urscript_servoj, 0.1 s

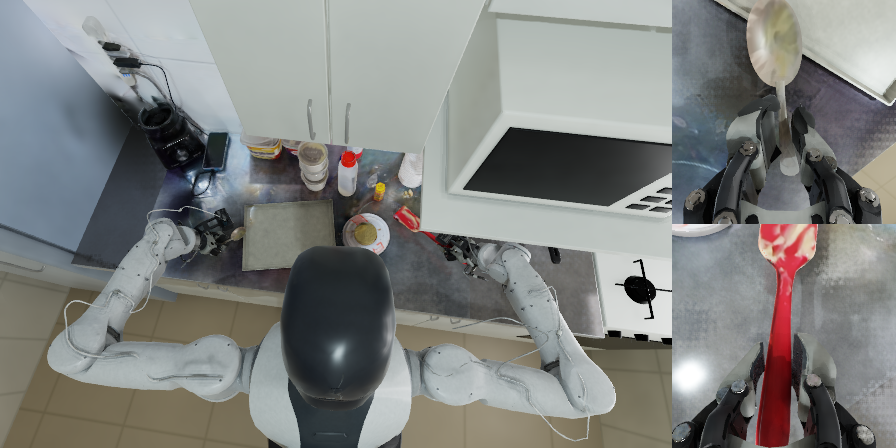R joints 7 9 -12 -111 -22 -35 28, 385 -356 74, 47 50 -73, 78 -61 8, 24. L joints 6 -2 2 -104 18 -38 -43, 378 388 51, 25 -33 -91, -82 -57 -1, 10. Camera 41 -15 1126, 36 1 -93, 2 -100 -1
servoj([0.1136, 0.1573, -0.2181, -1.9435, -0.3898, -0.6138, 0.4889]) # right
rq_move(205) # right
servoj([0.1084, -0.0276, 0.0292, -1.8081, 0.3086, -0.6656, -0.7584]) # left
rq_move(233) # left

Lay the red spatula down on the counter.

servoj([0.1011, 0.1620, -0.2447, -1.9373, -0.4055, -0.5789, 0.4318]) # right
rq_move(255) # right
servoj([0.1223, 0.0345, 0.0432, -1.7646, 0.3360, -0.7007, -0.6850]) # left
rq_move(255) # left
